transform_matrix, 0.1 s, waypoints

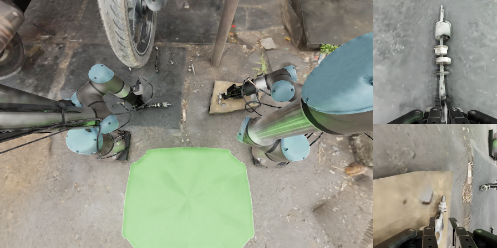R 302 -199 64, 0 77 -64, 0 64 77, 23. L 243 268 35, 2 -26 -97, -99 -11 1, 9. Camera -103 1 769, 31 2 -95, 3 -100 -1
right matrix: -1.000 -0.001 -0.004 0.302 -0.003 0.641 0.768 -0.199 0.002 0.768 -0.641 0.064; gripper: 0.023
left matrix: 0.110 -0.994 0.021 0.243 -0.960 -0.111 -0.258 0.268 0.258 0.008 -0.966 0.035; gripper: 0.009

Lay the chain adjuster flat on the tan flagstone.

right matrix: -1.000 0.000 0.002 0.301 0.001 0.641 0.768 -0.179 -0.001 0.768 -0.641 0.094; gripper: 0.025
left matrix: 0.110 -0.994 0.022 0.243 -0.959 -0.112 -0.259 0.269 0.260 0.007 -0.966 0.035; gripper: 0.000
